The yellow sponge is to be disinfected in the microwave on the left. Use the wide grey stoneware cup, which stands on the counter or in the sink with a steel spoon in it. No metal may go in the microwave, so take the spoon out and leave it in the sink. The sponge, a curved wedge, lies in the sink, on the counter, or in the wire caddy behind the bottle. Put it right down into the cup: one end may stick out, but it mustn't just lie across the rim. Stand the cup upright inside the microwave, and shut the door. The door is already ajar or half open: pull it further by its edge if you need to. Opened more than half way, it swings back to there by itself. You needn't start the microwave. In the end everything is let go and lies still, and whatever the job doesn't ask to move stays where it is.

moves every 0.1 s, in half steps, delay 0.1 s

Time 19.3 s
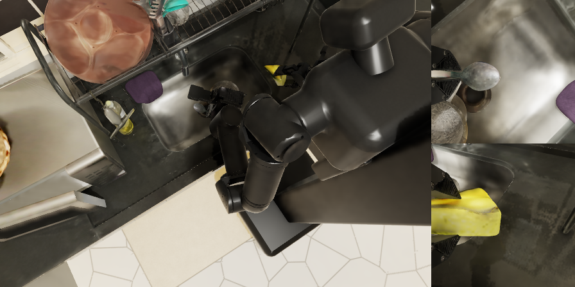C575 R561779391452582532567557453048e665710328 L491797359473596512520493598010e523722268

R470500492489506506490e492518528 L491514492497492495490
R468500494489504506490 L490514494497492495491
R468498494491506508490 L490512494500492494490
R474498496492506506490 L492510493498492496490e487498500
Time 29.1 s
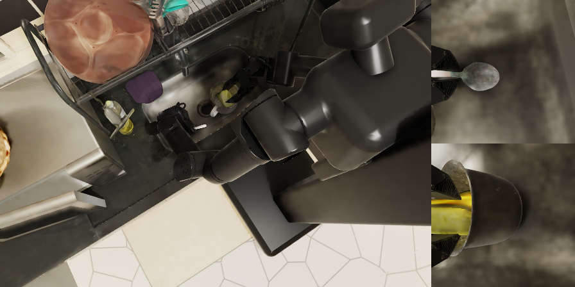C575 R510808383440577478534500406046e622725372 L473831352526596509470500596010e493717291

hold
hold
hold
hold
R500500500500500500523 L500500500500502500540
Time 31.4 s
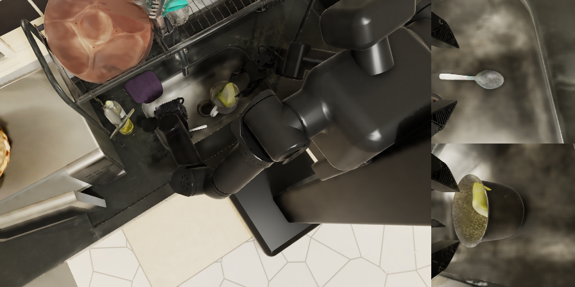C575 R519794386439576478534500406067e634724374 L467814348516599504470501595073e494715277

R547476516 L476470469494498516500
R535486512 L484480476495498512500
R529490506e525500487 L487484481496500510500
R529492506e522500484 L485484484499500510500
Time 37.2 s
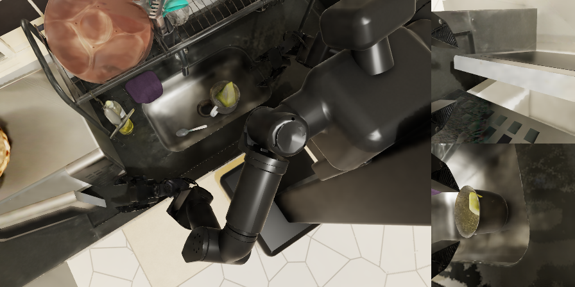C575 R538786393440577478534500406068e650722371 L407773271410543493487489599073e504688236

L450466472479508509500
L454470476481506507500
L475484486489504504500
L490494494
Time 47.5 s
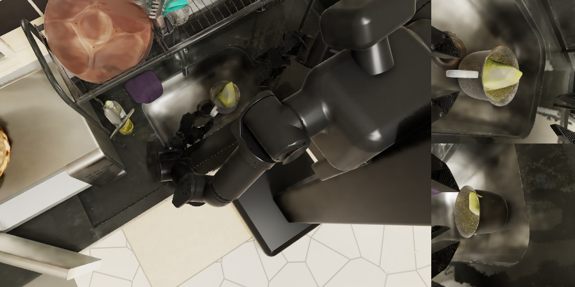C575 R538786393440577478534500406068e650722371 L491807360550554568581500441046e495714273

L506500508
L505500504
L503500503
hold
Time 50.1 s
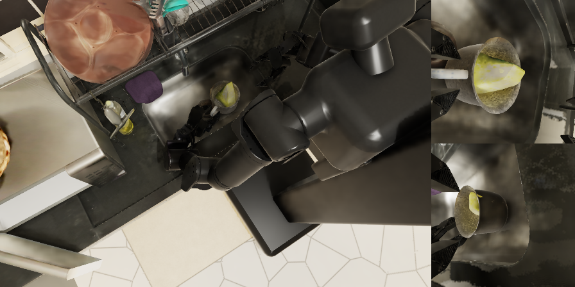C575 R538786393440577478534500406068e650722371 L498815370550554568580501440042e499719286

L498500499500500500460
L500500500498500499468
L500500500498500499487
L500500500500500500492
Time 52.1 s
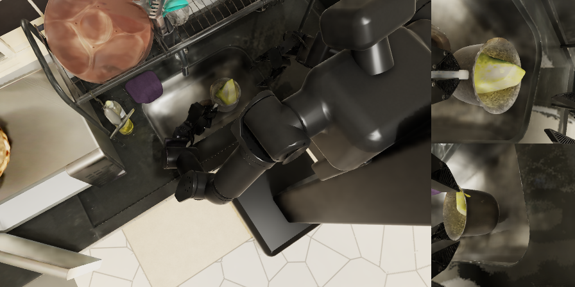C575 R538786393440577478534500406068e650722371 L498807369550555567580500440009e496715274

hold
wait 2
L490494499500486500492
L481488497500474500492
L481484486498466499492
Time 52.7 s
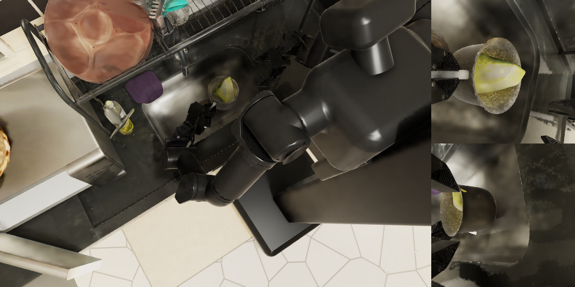C575 R538786393440577478534500406068e650722371 L495805371543554572586501449009e498714270

L483486480498462499492
L485484474498462499492
L486484470498464499492
L486480464498464499492
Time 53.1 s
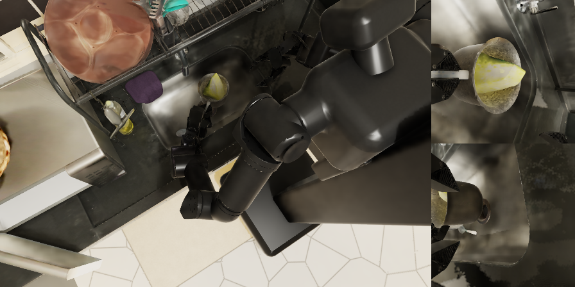C575 R538786393440577478534500406068e650722371 L489801368521554582597501475009e502710258

L486480461498462499492
L487480457498462499492
L490478454497462497492
L489476448500462497492
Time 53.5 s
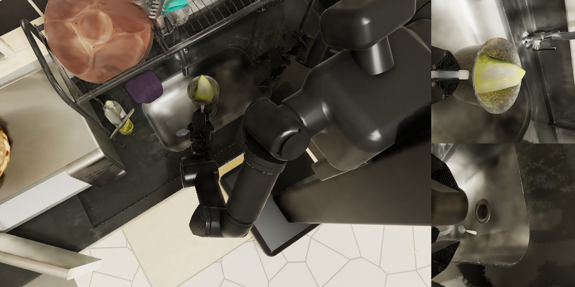C575 R538786393440577478534500406068e650722371 L484796361497554584600501503009e510705247

L488474447500462497492e561474455
L487476441498460499492
L487474439498460499492
L488474434500460497492
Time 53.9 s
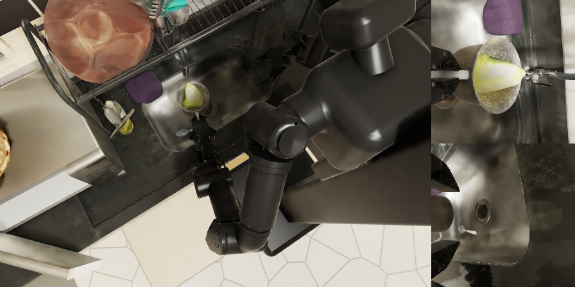C575 R538786393440577478534500406068e650722371 L480790351473554580595501532009e521699239

L487474433498460499492
L484472433498460499492
L484472436500460500492
L482476432500460500492
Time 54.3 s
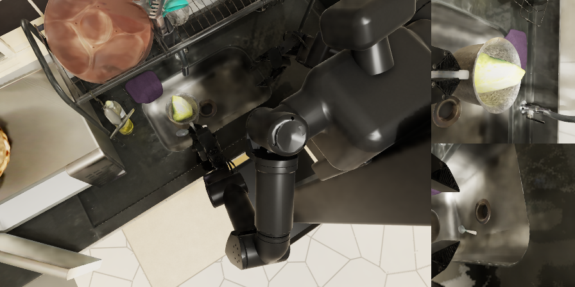C575 R538786393440577478534500406068e650722371 L475784338451554568582501558009e532694234

L483476435501462498492
L478478434500462500492
L478478434500462500492
L477480432500462500492
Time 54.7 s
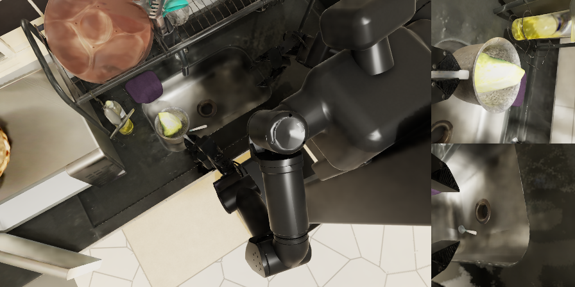C575 R538786393440577478534500406068e650722371 L470780324434554552563500578009e543690232

L475482434500462500492e520484496
L473484434500462500492e505488494
L477486441500466500492
L476488439500466500492
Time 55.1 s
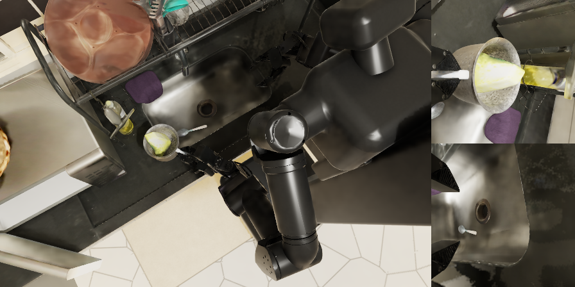C575 R538786393440577478534500406068e650722371 L465777310423555533539500592009e547688232

L471490435500466500492e498498499
L468490436499466502492e485498495
L469492441499470502492
L470498440500470500492
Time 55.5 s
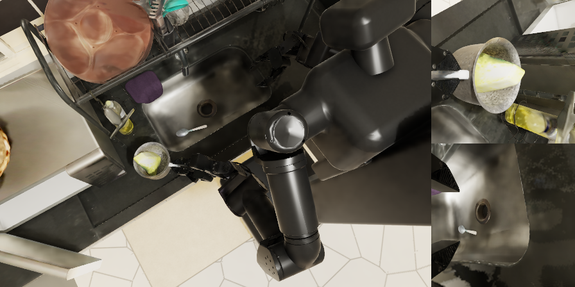C575 R538786393440577478534500406068e650722371 L459775297417555512515500599009e547688232

L466496436499468502492e487508502
L463496436499470502492e473508498
L459494446499474502492
L455492445499476502492
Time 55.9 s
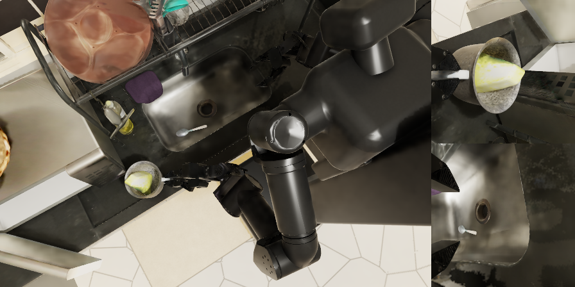C575 R538786393440577478534500406068e650722371 L452775284417555493492500600009e545690233

L451490447500478503492
L449490448499480502492e464504495
L447490451499482502492e458500493
L437486459497490503492
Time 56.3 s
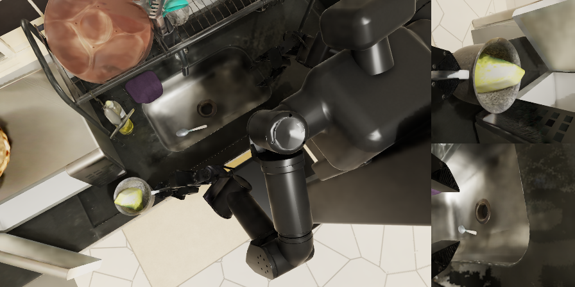C575 R538786393440577478534500406068e650722371 L443774273419556480476499597009e541691233

L435484459497492503492
L435482462497494503492
L432482468
L429480473
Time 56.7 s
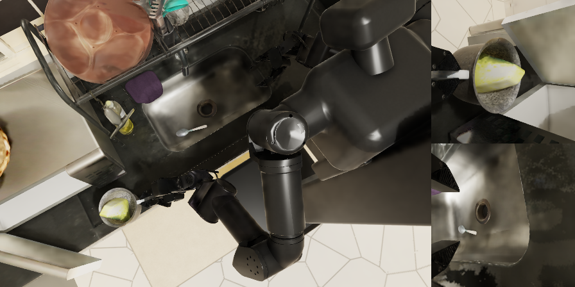C575 R538786393440577478534500406068e650722371 L431772266420556476471499596009e534690232

L427478474497504503492
L426478481497508503492
L428478483496510502492
L427478484496512502492
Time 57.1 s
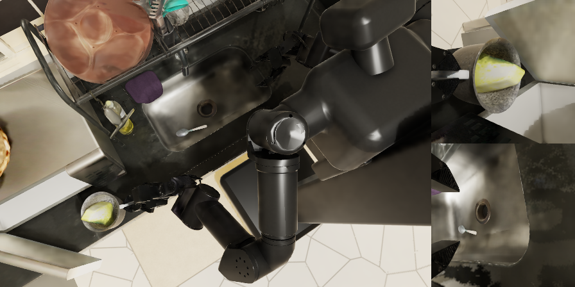C575 R538786393440577478534500406068e650722371 L417768262419555480475499597009e527688231

L425476486497512503492
L425478486499512502492e466490500
L425478486497512500492
L425474486497512503492
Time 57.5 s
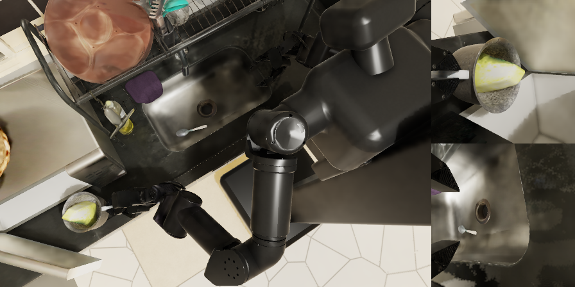C575 R538786393440577478534500406068e650722371 L403765260418556487483499599009e519686230

L424474487497514503492
L425478488496514502492
L424478490496514502492
L423480500499516502492
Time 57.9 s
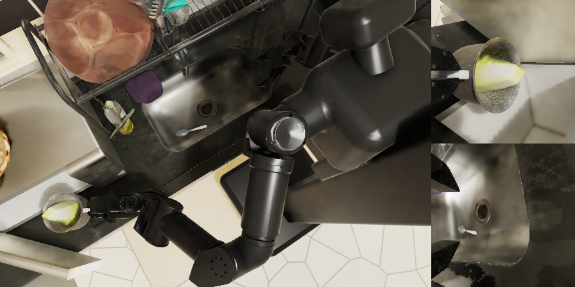C575 R538786393440577478534500406068e650722371 L389762259417555495494499600009e510683231

L424482506499516502492
L426484515497518503492e450502521
L426486521497520503492e449504525
L428490531499520502492
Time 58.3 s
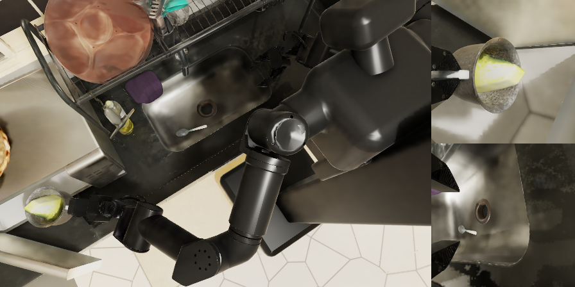C575 R538786393440577478534500406068e650722371 L375760262417555506507499600009e500682235

L432492536499522502492
L438496544499524502492
L439500543497522503492
L440500548499524502492
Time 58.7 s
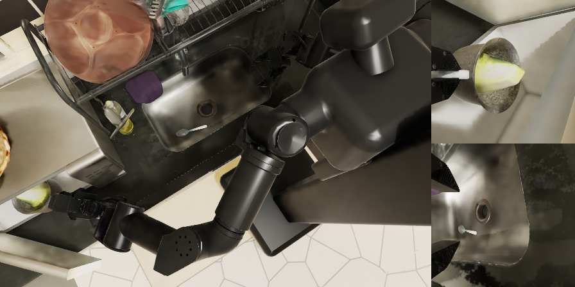C575 R538786393440577478534500406068e650722371 L364760270419555520523499597009e490682241

L443496548499522502492
L458492530497512503492
L466498524499510502492
L470506522499512502492
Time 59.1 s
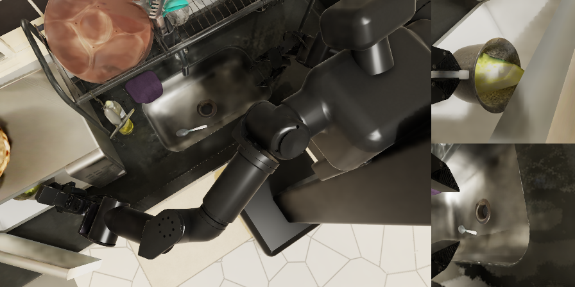C575 R538786393440577478534500406068e650722371 L356761277422555529535499594009e481683250

L468502522500510503492
L474496517500506503492
L484502510
L490508505
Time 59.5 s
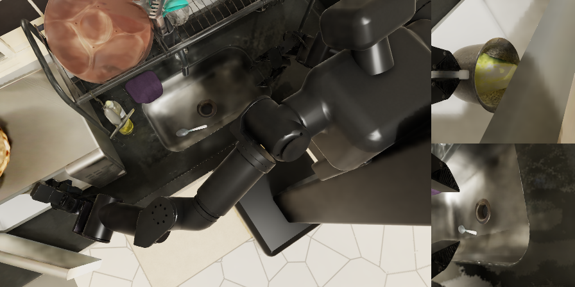C575 R538786393440577478534500406068e650722371 L352763281423555533540500592009e478686256

L494514500
L496510499
L497508500
L497510500
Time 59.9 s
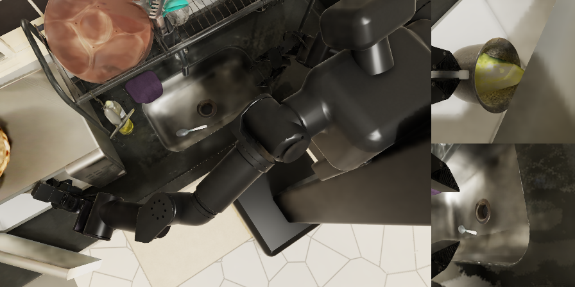C575 R538786393440577478534500406068e650722371 L352765281423554533540500592009e477688259

L498514499
L498510499
hold
hold
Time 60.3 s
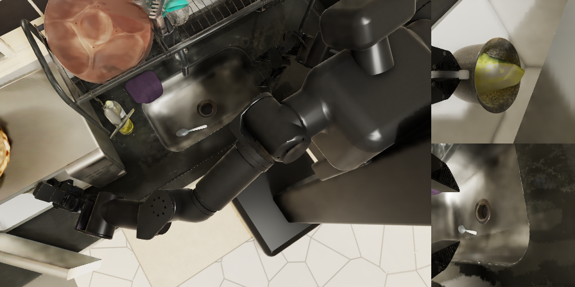C575 R538786393440577478534500406068e650722371 L352767281423554533539500592009e476689260

hold
L498500496
hold
hold
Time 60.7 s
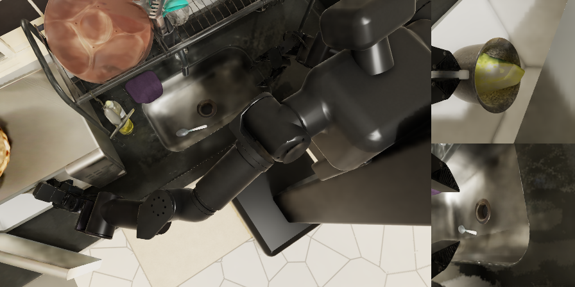C575 R538786393440577478534500406068e650722371 L351767281423554533539500592009e476689261

hold
hold
L500500500500502500533
L500500500500502500533
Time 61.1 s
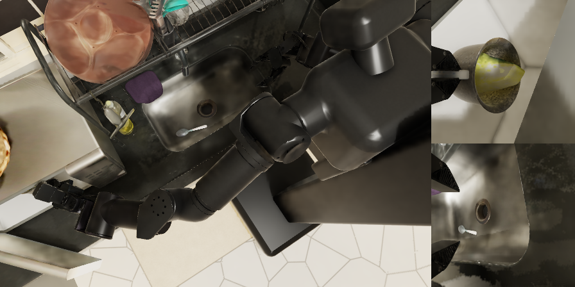C575 R538786393440577478534500406068e650722371 L351766281423554534540500592012e476689261

L503504497498500499528
L504506498500500497512
L503504500
hold
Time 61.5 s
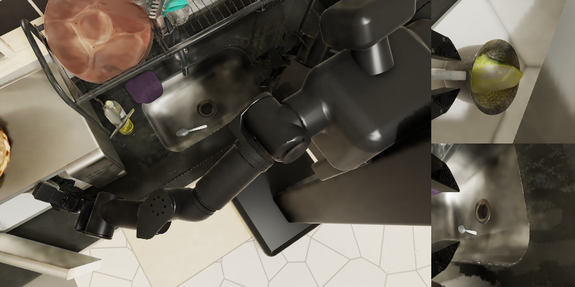C575 R538786393440577478534500406068e650722371 L351767281423554534540500592041e476689260

hold
hold
L516496487
L528488477
L541490462497500500500
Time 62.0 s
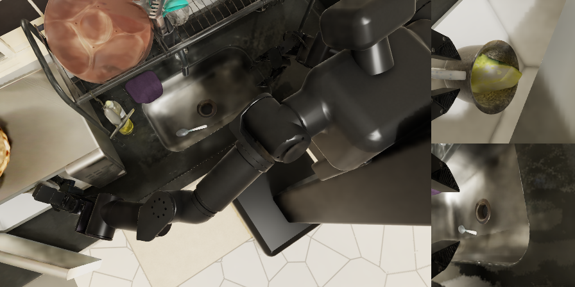C575 R538786393440577478534500406068e650722371 L353765279423554534540499592041e478688257

L546496456497498500500
L552504449499494502500
L554510446500492503500
L556518445500488506500
